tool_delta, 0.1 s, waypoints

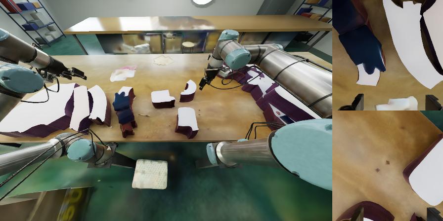R 275 465 531, -5 100 1, -76 -3 -65, 88. L -545 355 493, -1 87 48, -100 -2 1, 88. Camera 777, -1 82 57, 100 1 0

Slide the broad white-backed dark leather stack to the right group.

R464589552501514478500
